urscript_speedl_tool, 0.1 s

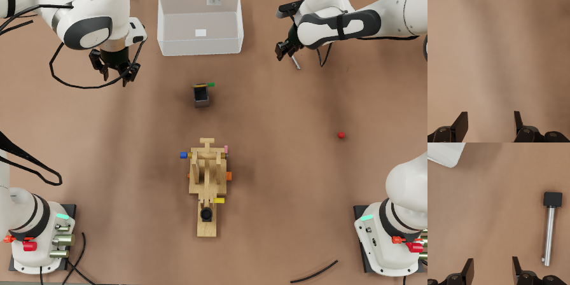R 253 1052 841, -21 97 7, 87 16 46, 47. L -304 879 616, -23 97 -6, 95 21 -25, 54. Camera 1154, -1 91 42, 100 1 0

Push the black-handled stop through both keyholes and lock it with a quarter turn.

speedl(in_tool([0.084, 0.094, 0.001, -0.21, -0.07, 0.13]), a=5) # right
rq_move(117) # right
speedl(in_tool([0.018, -0.124, -0.015, -0.21, -0.01, 0.15]), a=5) # left
rq_move(99) # left
